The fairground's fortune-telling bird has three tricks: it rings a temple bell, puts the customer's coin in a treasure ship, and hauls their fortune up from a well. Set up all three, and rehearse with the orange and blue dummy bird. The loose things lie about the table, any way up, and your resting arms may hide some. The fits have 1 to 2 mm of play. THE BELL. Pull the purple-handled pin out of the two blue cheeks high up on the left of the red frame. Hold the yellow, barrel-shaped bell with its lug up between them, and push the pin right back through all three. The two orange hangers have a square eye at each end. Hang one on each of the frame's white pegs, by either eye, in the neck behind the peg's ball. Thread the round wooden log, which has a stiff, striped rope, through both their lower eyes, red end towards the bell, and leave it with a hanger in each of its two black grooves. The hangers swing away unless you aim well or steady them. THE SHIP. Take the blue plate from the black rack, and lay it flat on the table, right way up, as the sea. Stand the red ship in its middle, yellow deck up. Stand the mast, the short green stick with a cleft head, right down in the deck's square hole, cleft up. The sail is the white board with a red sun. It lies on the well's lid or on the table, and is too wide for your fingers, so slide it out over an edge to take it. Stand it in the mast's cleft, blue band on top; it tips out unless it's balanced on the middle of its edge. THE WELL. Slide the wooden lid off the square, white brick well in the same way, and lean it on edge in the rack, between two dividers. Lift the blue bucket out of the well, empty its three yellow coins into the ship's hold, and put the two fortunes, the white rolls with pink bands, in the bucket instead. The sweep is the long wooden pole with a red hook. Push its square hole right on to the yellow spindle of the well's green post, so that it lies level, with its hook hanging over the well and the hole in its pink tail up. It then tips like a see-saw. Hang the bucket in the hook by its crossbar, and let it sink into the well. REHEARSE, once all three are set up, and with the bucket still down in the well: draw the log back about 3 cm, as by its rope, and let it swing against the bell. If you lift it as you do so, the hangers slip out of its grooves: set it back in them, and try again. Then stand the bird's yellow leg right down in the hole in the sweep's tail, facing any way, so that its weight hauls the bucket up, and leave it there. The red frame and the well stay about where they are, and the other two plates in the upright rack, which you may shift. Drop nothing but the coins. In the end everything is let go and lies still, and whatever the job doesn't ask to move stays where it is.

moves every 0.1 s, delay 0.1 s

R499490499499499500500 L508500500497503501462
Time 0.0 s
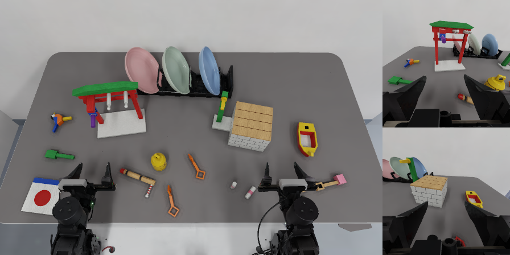C563 R572691311500525597600497500086 L422691312504525597600493498086

R498480499498499499500 L517501501494507502462
R495469497496498501500 L528499502491512503476
R494466494493498503500 L535497502490515505494
R495471493492499504500 L543495503488519506500
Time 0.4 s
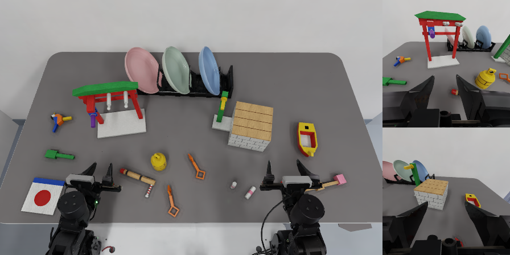C563 R571681310499528596600497502086 L430692313515536592599495486048

R495479492492499505500 L547497503486521507500
R497492495495499504500 L550498503486522508500
R498499498497500502500 L551499502486523509500
R498502500 L546500500487521509500
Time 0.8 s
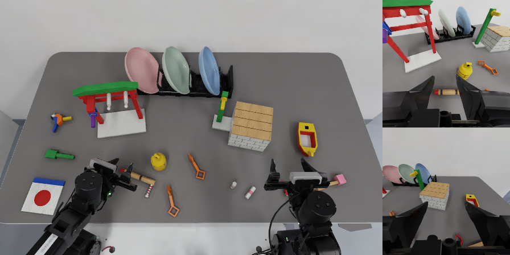C563 R570673308497534594600502503086 L448691315534556576592498460048

L541501499488520508500
L531502499491516507500
L524502498493513505500
L513501498496507503500
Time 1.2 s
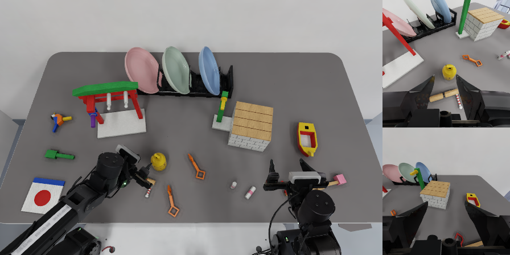C563 R570674308496535594600503503086 L463691316544569558580499441048

L506501499498503501500
L502501499
hold
hold
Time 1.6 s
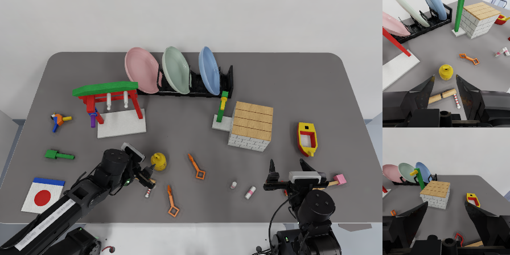C563 R570673308496535594600503503086 L465692316545571554578499438048

hold
L504504503500499500500
L507508506500497500500
L508511510500495500500
L508512511501495500500
L507511510501495500500
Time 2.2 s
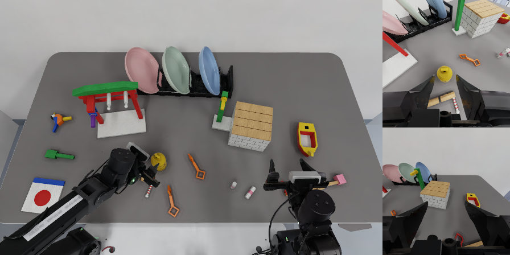C563 R570673308496535594600503503086 L468695318543572554579499439048

L505508509501496499500
L504507508
L503506507
L503506506
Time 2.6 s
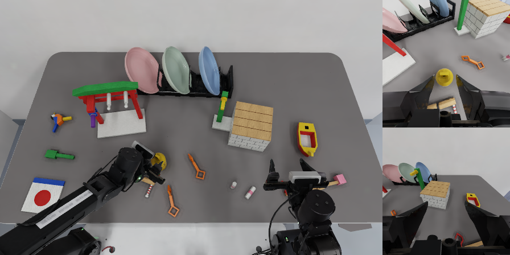C563 R570673308496535594600503503086 L470699321542572556581499441048

L502505505
L501505505
L502505505
L501505504
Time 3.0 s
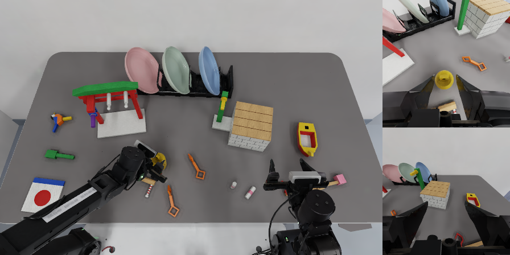C563 R570673308496535594600503503086 L471701322542572556581498442048

L500502503
hold
L499501501500499500460
L499501501500499500460
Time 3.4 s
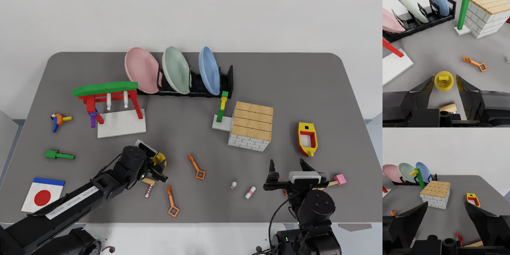C563 R570673308496535594600503503086 L472701323542572556581498442041

L499501501500499500467
L500501501500499500481
L500501500500499500481
L499501500500499500481
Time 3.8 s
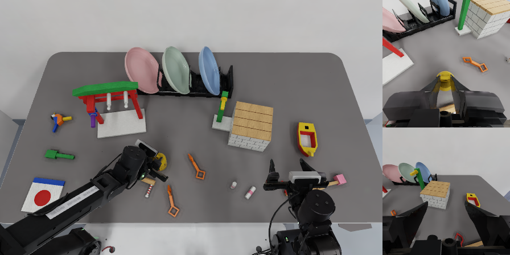C563 R570673308496535594600503503086 L472702323541572556582498442020

hold
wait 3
R491502503502498500492 L499493500
R482503506504496499492 L499487501
R473504508505495499500 L498476504502498500490
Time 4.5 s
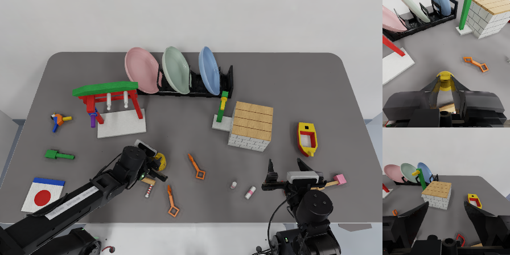C563 R567674309494534594600502506080 L471701323540572557582499443020

R469502508507495499500 L497470507503497500490
R474501507506497500500 L496474507503497500490
R474500506506497501500 L493474508503495500490
R469501506507496501500 L490470510504493500490
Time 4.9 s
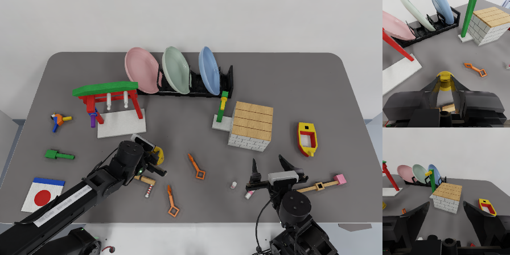C563 R555676311486528595599500515078 L469691325537570561584502446020

R465501506507494502500 L489465513506491500490
R478498505506497502500 L492477509504494499490
R478498505506497502500 L491477508504494499490
R471501505506495501500 L488471509505492498490
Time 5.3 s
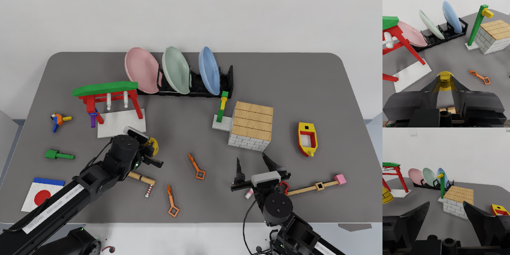C563 R544677312479521595598500522078 L465682329531567568589505455020

R464502505506493501500 L486461512507490497490
R476498504505496502500 L490473509505493497490
R477497506506496502500 L490476508503494497490
R471501508506495501500 L488472508502492496490
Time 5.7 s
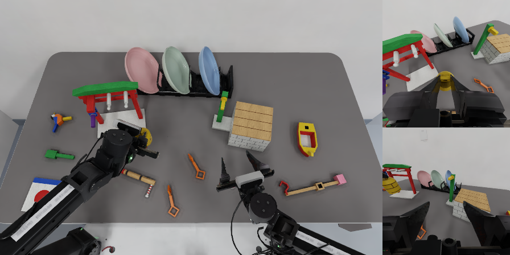C563 R532678314472516595596500528078 L460671332524561575593506465020

R464502508507493501500 L486464511504490495490
R475498504506495502500 L491476507503494496490
R475495505507495502500 L492488505502495497490
R469499508507494501500 L493494505501495497490
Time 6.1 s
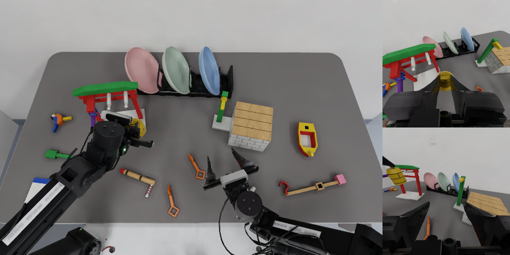C563 R521680316466510594594498534078 L456662335519558580597503474020

R463501510507492500500 L491492508501493496490
R475497506506494501500 L494492506501495497490
R475498504505495501500 L496502504501497498490
R469501506506494500500 L497512503501498498490
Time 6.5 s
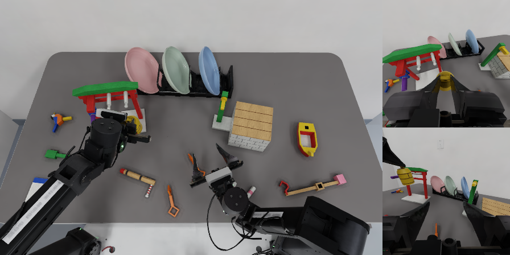C563 R510681320460503591591496541078 L453662337515557581598501481020

R463503507506493499500 L497517503501498498490
R476500503505495500500 L499507503502498498490
R476500502505495500500 L501504503502499498490
R469502503505494500500 L502506503502500498490
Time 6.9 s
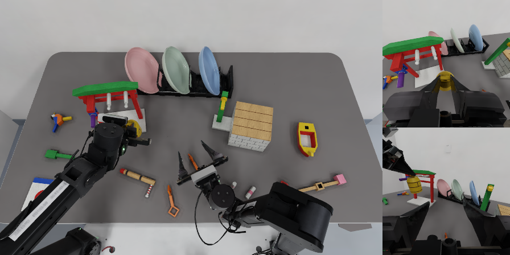C563 R498681322454497589589494546078 L452668337513558581599501484020

R462504503505493500500 L502511501
R475503501504495499500 L502506502
R476504502504495499500 L502499502
R469504504505494500500 L503495502502501498490
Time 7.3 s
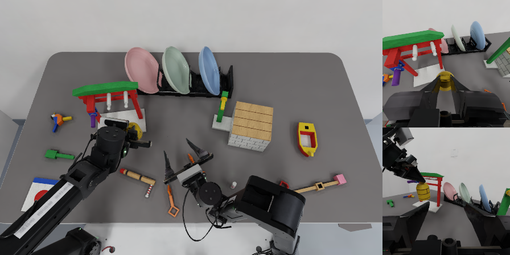C563 R487681323449491586586493551078 L451673337513558581599501484020

R462507503505492500500 L503495501
R475505501503494499500 L503496501
R476506503504494499500 L503496501
R472508505504494499500 L502497501
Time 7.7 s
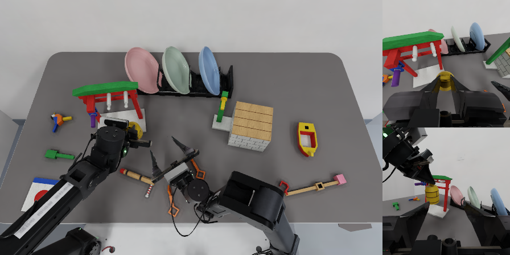C563 R475682325444485581583492556078 L452672337513557581599500484020

R471511505504494498500 L501497501
R480508503503495498500 L501498500
R484507503502496498500
R486507505502496499500
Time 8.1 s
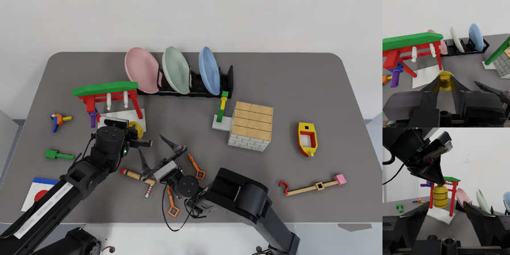C563 R466683327439481577579490560078 L452672337514556581599499483020

R488508505502497498500
R490509504501497498500
R491507502501498498500
R493508502500498498500
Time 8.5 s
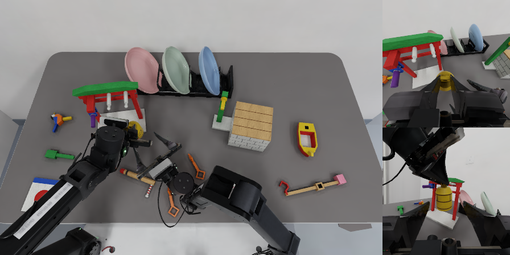C563 R461683329437478574577490562078 L452672337514556581599499483020

R493508503500498497500
R493509504500498497500
R494509504500499497500
R496509502499499496500
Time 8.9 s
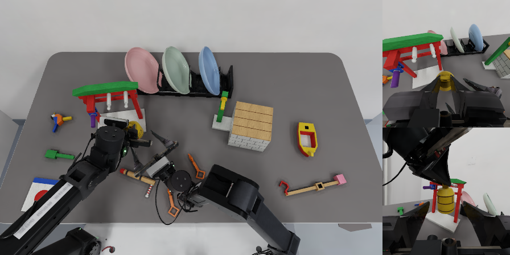C563 R459683330436476573577489563078 L452671338514556581599499483020

R498509500499499496500
R499508500499499497500
R500507500
R500507500
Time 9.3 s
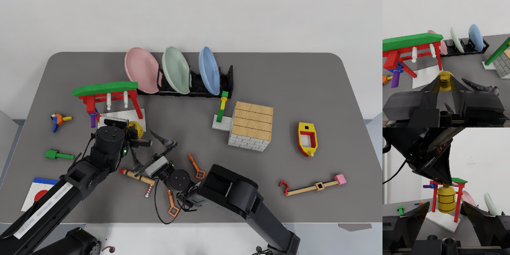C563 R458684330436477573577489563078 L452671337514556581599499483020

R500506500
R499506499
R500505500
R500503500
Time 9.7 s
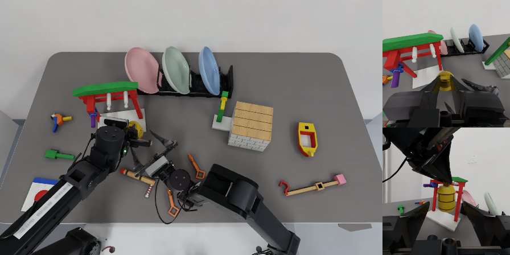C563 R458685330435478573576488564078 L452671338514556581599499484020

R500502500
hold
hold
R497500504
R494499507
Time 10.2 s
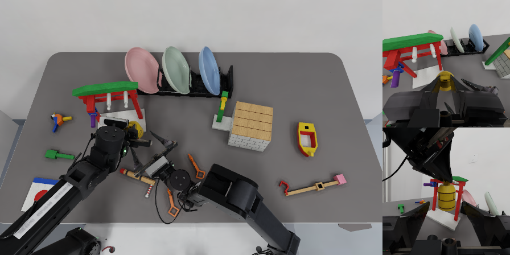C563 R458685330435479573576488564078 L452671338514556581599499484020

R491498511501501500500
R491497512
R492498510
R494498509
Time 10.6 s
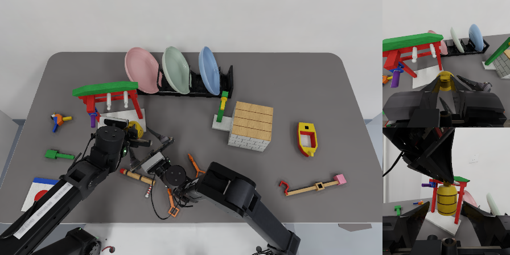C563 R455684334436478573576487563078 L452671338514556582599499484020

R494498507
R495498507
R495498506
R497499504
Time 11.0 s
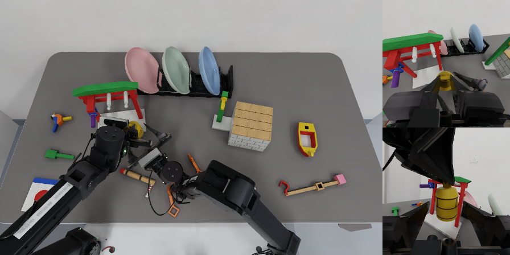C563 R453684337436478573576487563078 L452671338514556582599499484020

R497499504
R495498505
R497498504
R499499502
